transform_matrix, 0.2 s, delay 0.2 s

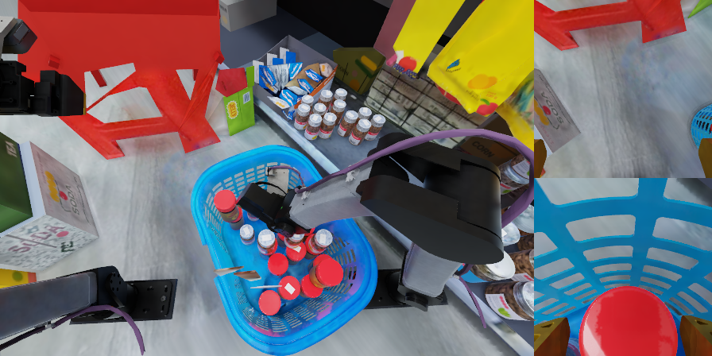R 267 -39 101, 70 -2 -71, -4 -100 -1, 67. L 277 350 435, 47 0 -88, -2 -100 -1, 93. Camera -13 8 694, 49 -4 -87, -4 -100 2
right matrix: 0.711 -0.041 0.702 0.267 -0.034 -0.999 -0.024 -0.039 0.702 -0.007 -0.712 0.101; gripper: 0.067
left matrix: 0.881 -0.017 0.473 0.277 -0.019 -1.000 -0.001 0.350 0.473 -0.009 -0.881 0.435; gripper: 0.093

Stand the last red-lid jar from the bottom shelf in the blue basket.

right matrix: 0.732 -0.041 0.680 0.255 0.015 -0.997 -0.077 -0.050 0.681 0.066 -0.729 0.155; gripper: 0.068
left matrix: 0.881 -0.016 0.473 0.277 -0.018 -1.000 0.000 0.351 0.473 -0.008 -0.881 0.435
